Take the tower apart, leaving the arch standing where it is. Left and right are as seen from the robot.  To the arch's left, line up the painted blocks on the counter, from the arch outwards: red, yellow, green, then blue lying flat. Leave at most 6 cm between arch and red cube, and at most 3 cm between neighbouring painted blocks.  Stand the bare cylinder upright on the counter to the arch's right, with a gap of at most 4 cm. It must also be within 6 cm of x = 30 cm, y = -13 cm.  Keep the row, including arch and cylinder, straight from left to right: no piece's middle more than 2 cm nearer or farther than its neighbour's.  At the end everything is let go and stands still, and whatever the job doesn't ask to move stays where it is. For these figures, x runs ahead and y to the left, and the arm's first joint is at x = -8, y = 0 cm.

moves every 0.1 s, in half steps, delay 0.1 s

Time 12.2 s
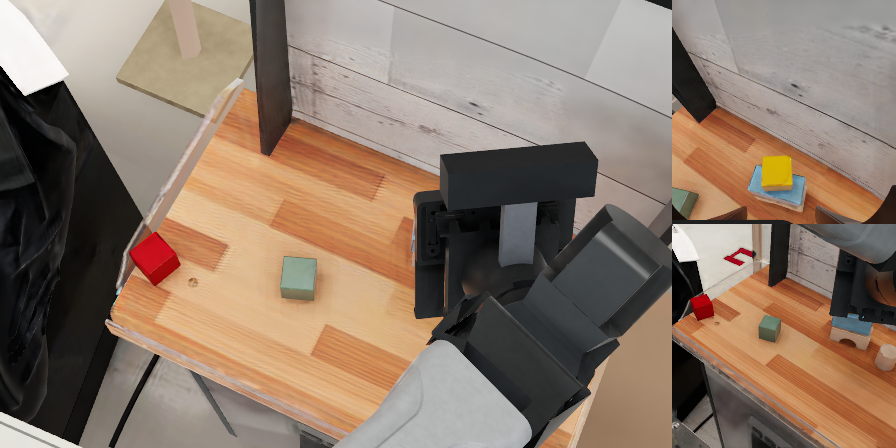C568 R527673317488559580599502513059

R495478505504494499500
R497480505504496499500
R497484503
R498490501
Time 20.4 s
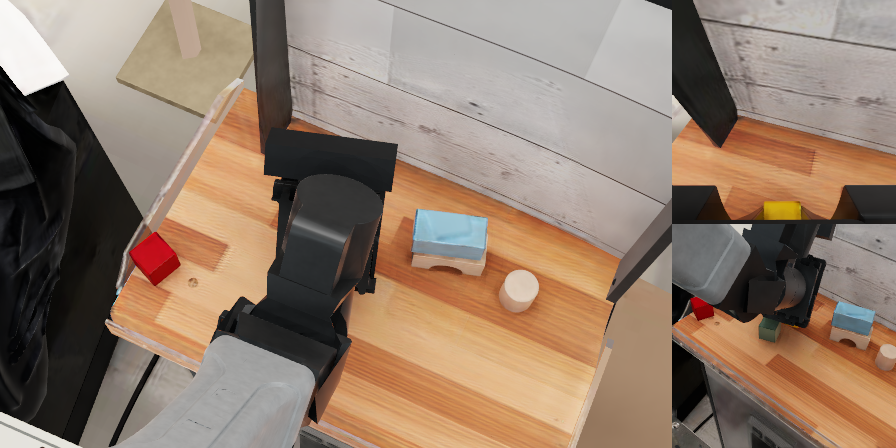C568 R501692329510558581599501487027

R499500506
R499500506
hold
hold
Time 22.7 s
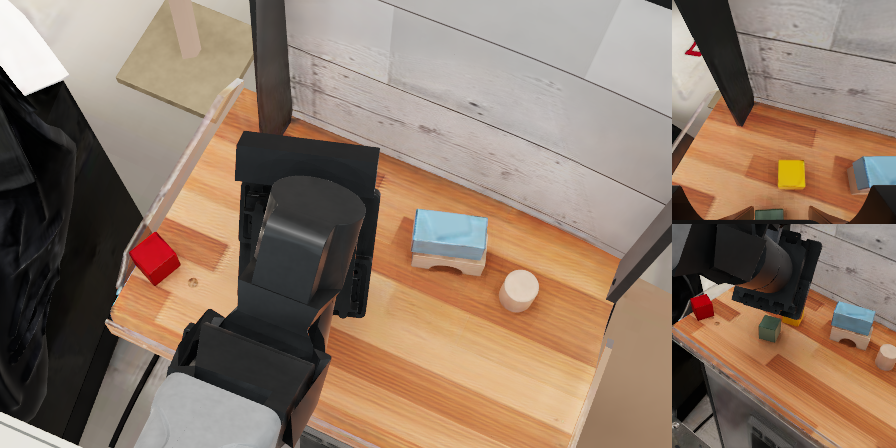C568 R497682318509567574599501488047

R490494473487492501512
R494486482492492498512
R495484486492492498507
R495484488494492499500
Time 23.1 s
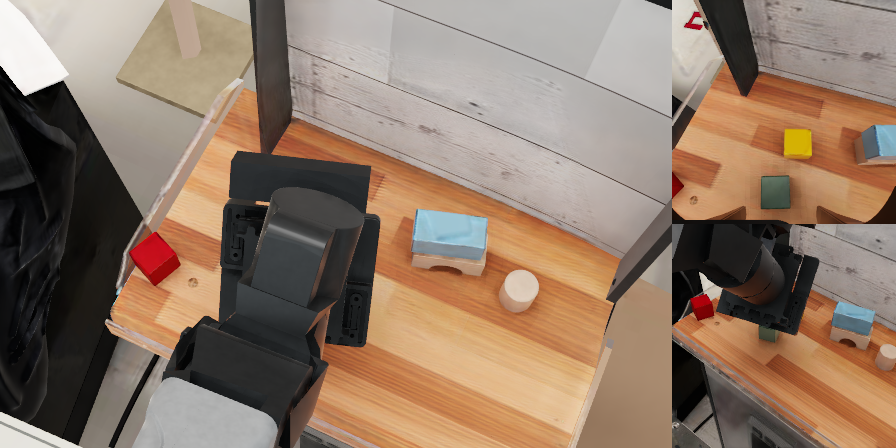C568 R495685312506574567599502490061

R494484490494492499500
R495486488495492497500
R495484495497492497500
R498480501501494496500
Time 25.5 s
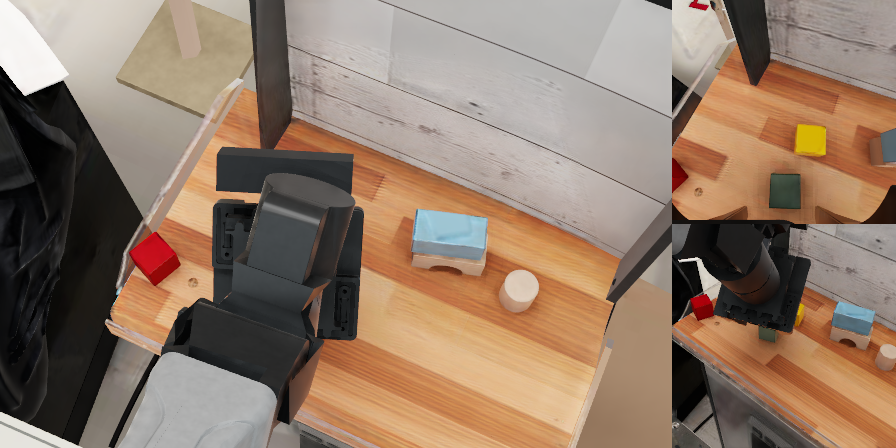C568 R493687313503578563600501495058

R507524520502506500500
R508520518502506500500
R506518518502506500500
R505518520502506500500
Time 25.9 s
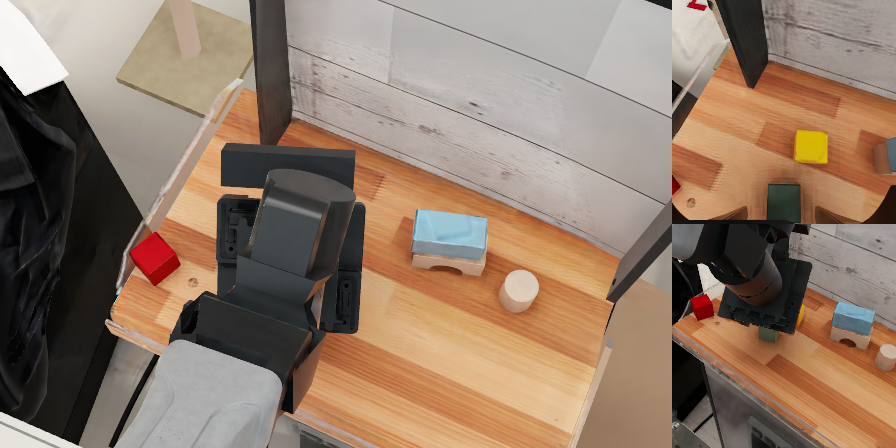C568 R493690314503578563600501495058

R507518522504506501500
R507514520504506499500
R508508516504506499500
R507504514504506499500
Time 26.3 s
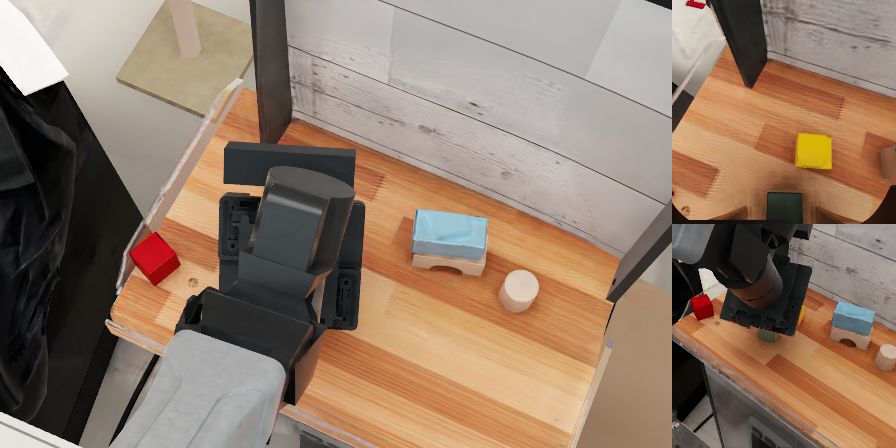C568 R493692316503578563600501495058

R507504512502506500500
R506506510
R506506510
R504504507
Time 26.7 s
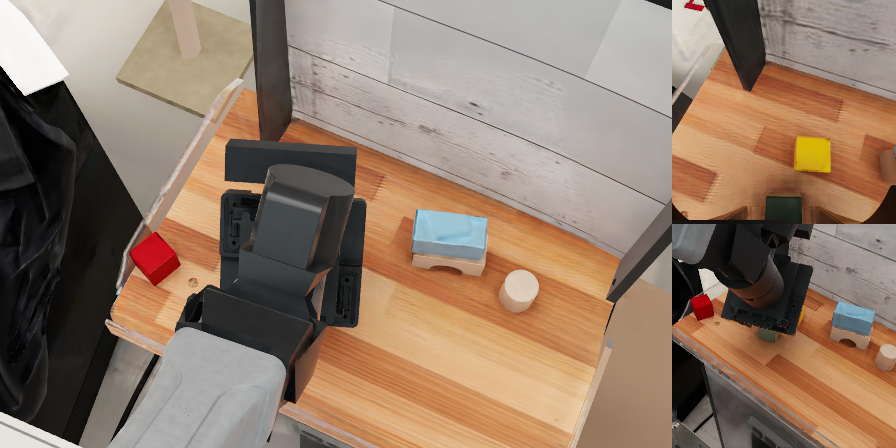C568 R493692316503578563600501494058

R504498507
R503496505
R501498504
hold
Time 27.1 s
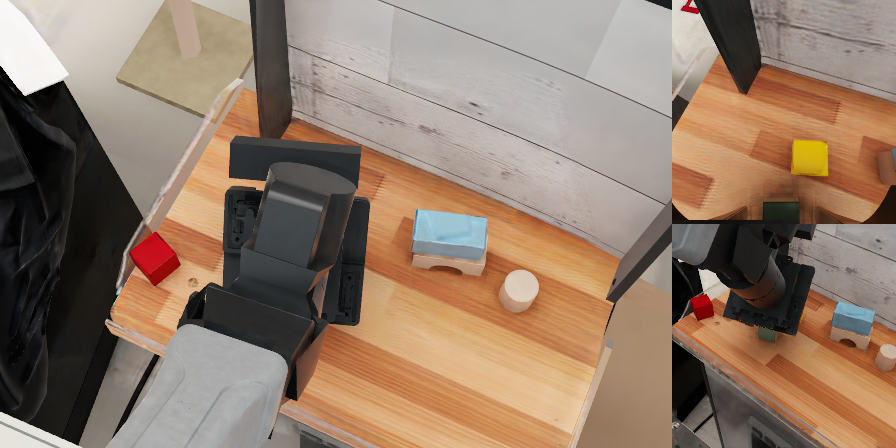C568 R494692317505577563600501492058

hold
hold
hold
R500500498500498500460
R500500498500498500460
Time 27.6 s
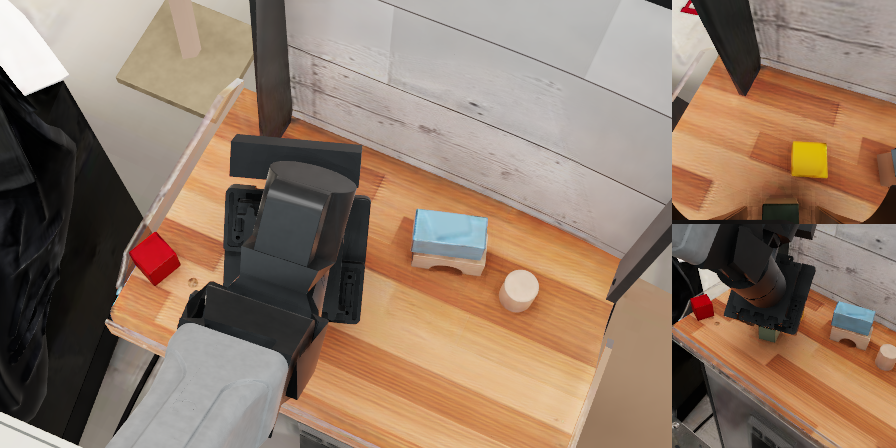C568 R494692318505577564600501492052

R499500498500498500460
R500500498500500500474
R500500498500500498476
R500502498500500500476
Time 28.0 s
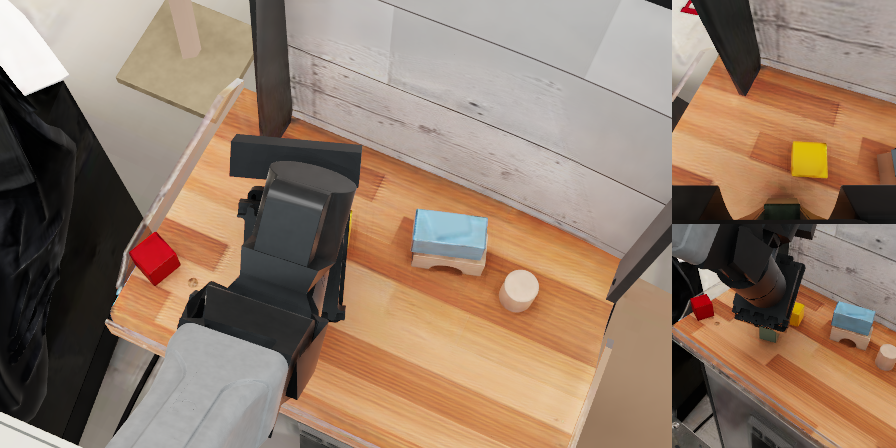C568 R494692318505577564600501492025

R500500498500500500476
R500482498
R500466498
R488426499
R474388498500504498490
R465400524502506499490
R464436545498510501490
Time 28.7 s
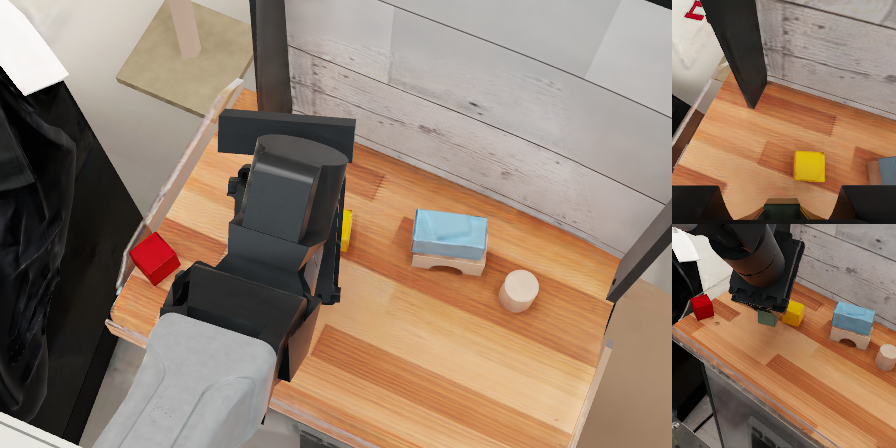C568 R492681320505575565600500493025

R478488532491512504490
R495542519484514504490
R508566508484512504490
R513562514489510503490
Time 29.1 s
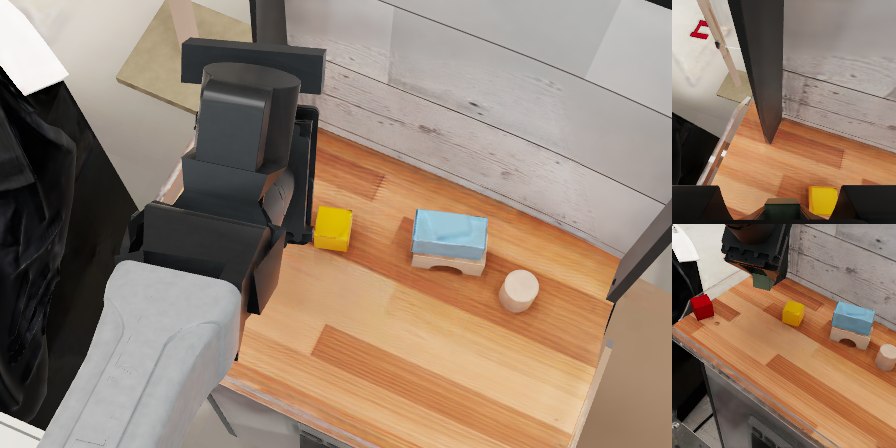C568 R488677328507575566600500490025

R510550517498508501490
R512536519502506500490
R511530515504506499490
R507526506
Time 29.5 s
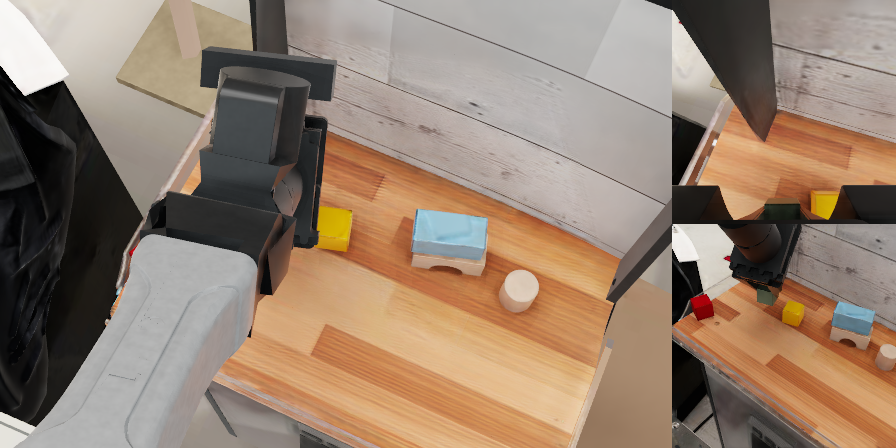C568 R489684330507577563599500488025

R505530497
R503530495
R504534493
R502534492
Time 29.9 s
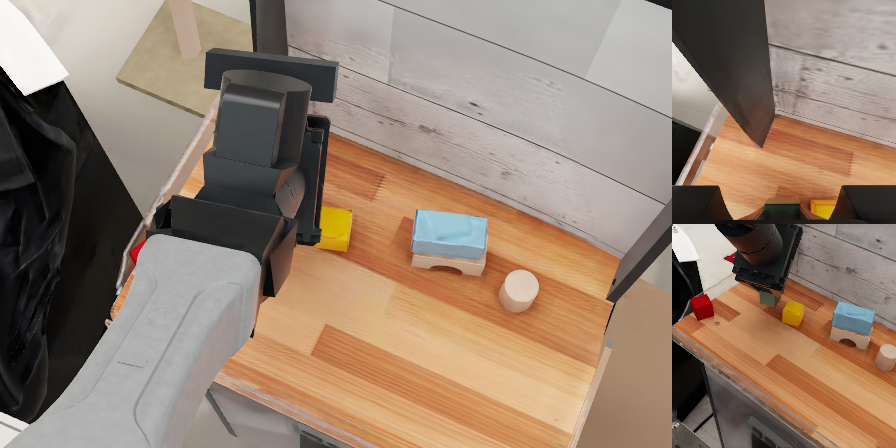C568 R490687332508576564599500488025

R502534490
R502532492
R502530490
R502526492
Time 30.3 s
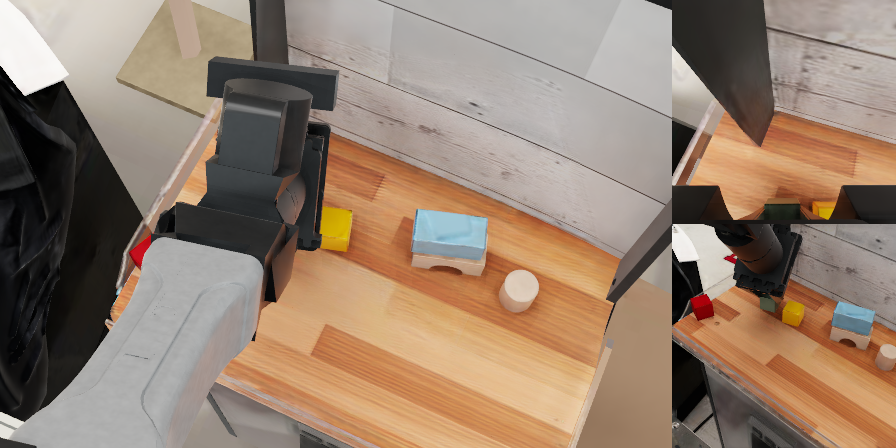C568 R490690332508576564599500488025

R502520490
R502518490
R502516490
R501518488
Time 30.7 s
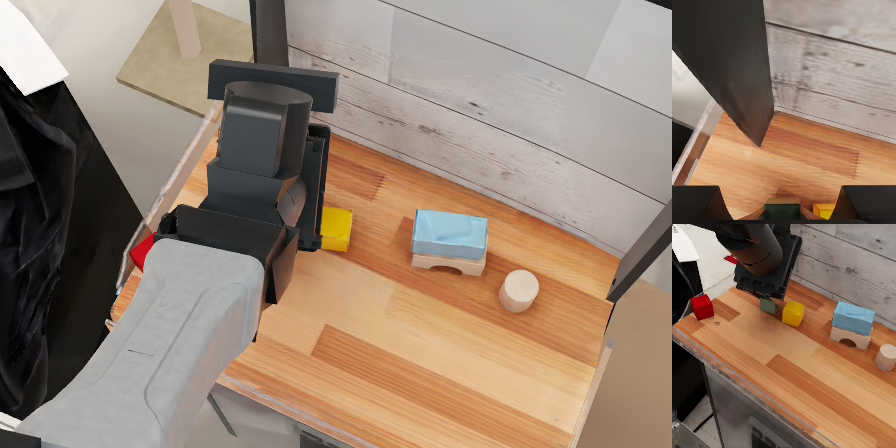C568 R490690332508576564599500488025

R502516490
R502510492
R503504497
hold
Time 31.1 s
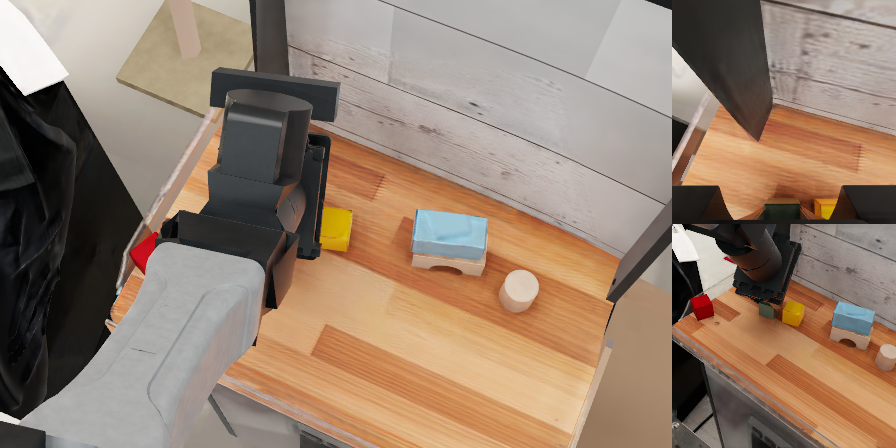C568 R490692331509577563599500487025

hold
R498500500500500500514
R498500500500500500512
R500500498500500500512
hold
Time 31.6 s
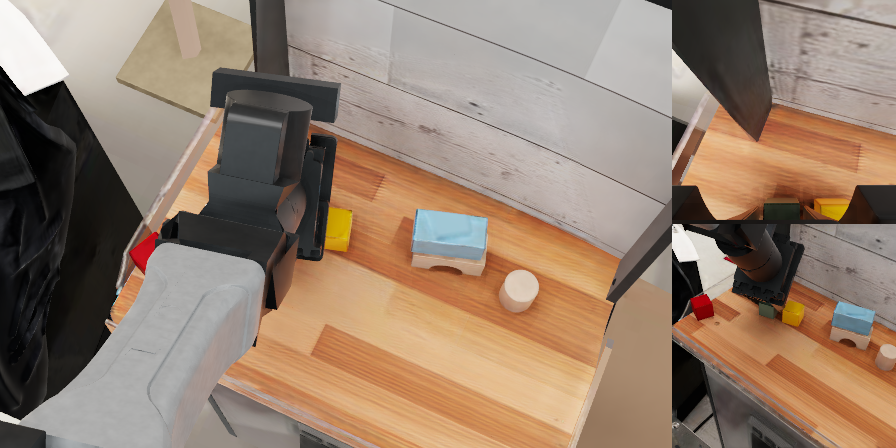C568 R490692331509577563599500486038

hold
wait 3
R497476495
R497452489
R497426464502498500500
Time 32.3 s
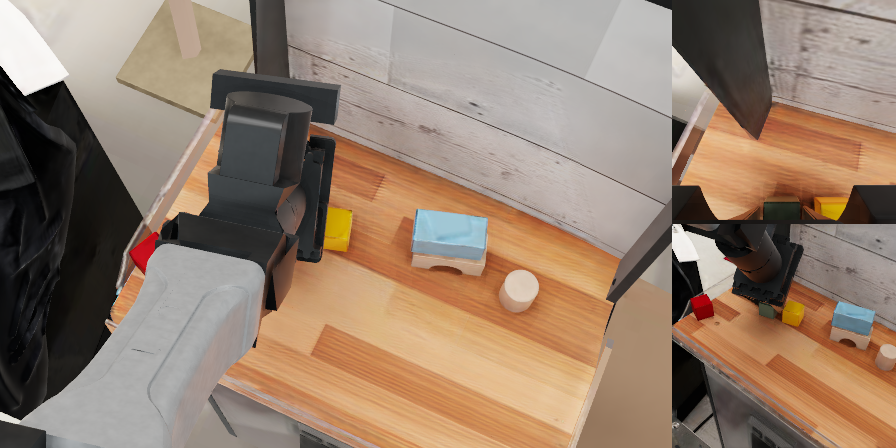C568 R490693330509578563599500486036

R499404446506498500500
R523414440509498498500
R546448433506498500500
R554486433
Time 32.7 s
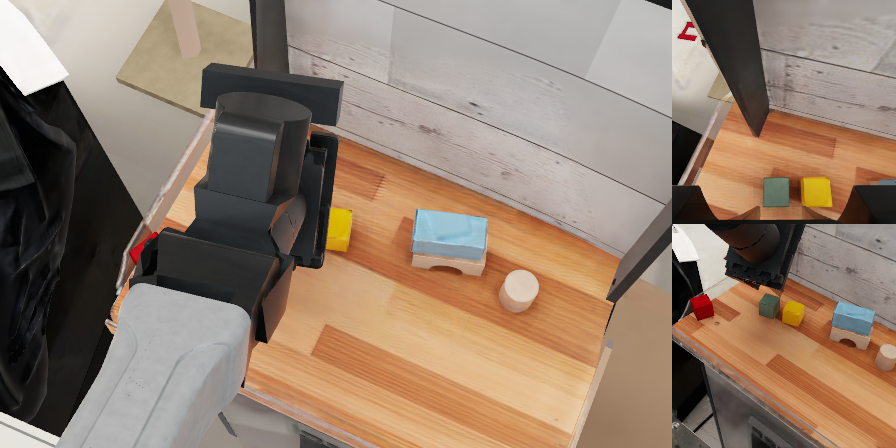C568 R492678325511572568599499484036

R558504442495492503537
R558498457500488502538
R555488468504486501525
R559486480506486500500
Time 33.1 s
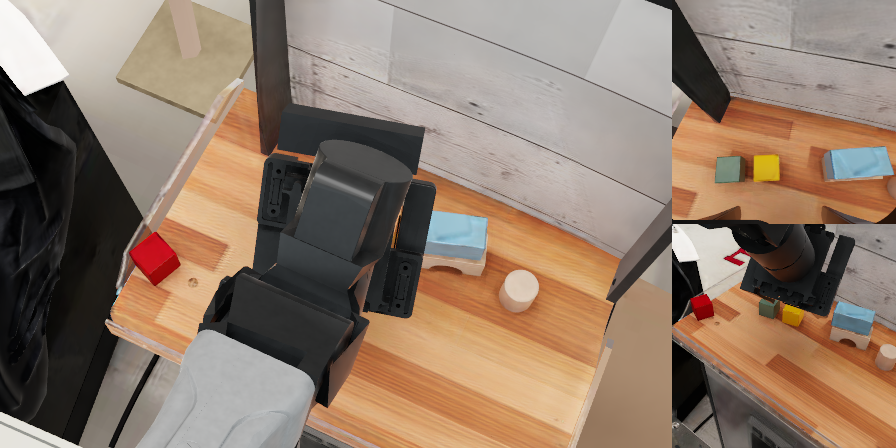C568 R505678317513573567598500481073

R552486490506484500500
R548486500506484500500
R542486506506486500500
R524486510506486500500
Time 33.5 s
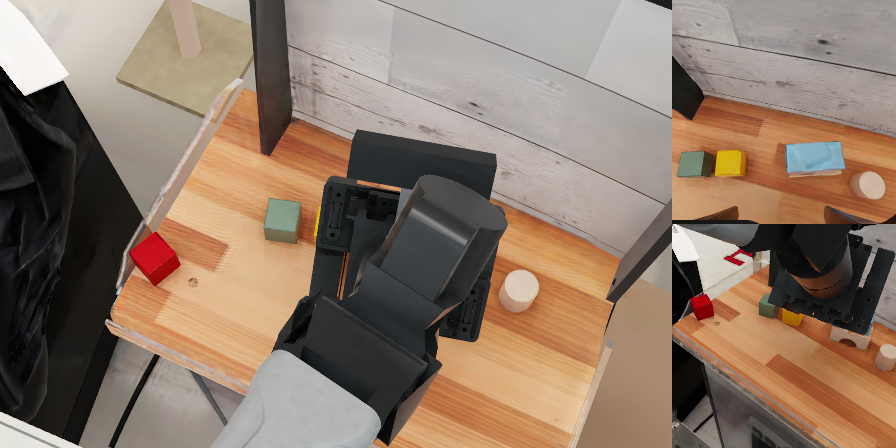C568 R515678313512571569598501482075

R517486513506488500500
R517486515504490499500
R521486516504492499500
R523486514504492499500
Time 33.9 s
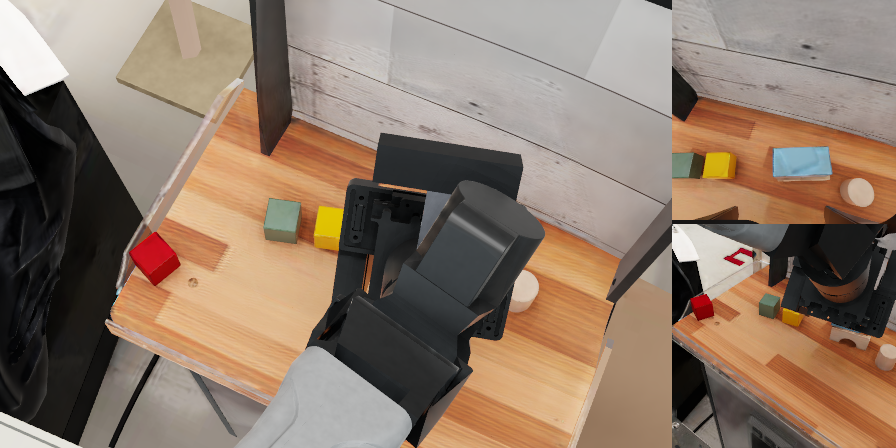C568 R519678314510571570599501484075

R521488514504492499500
R519488513504494499500
R517488513504494499500
R516488512504494499500
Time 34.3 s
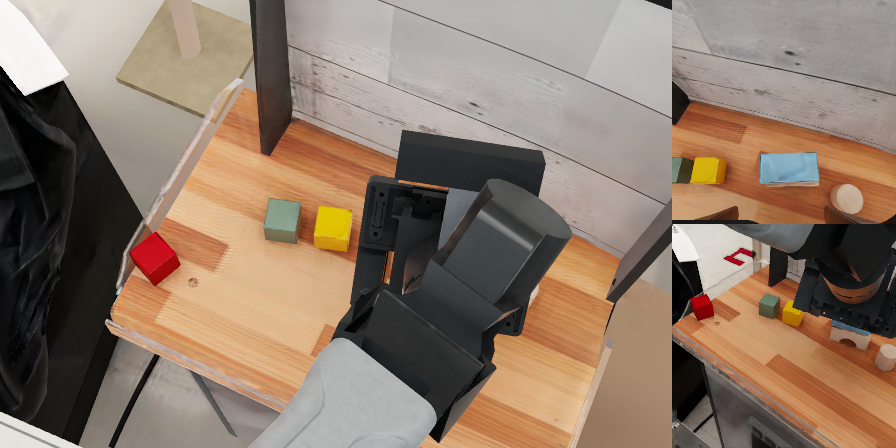C568 R522678315510570571599501485075

R514486512504494499500
R507486512504494499500
R505486512504494499500
R503486511504494499500
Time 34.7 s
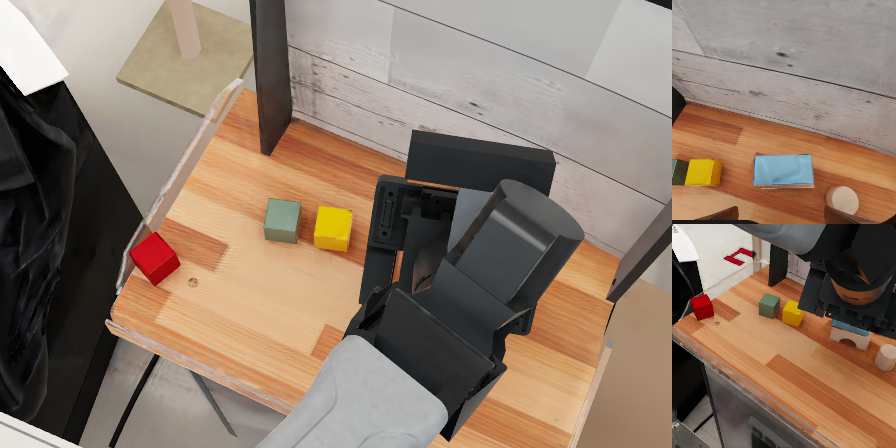C568 R523678315510570571599502485075

R504486509505494497500
R504488507
R501494502
R501496502
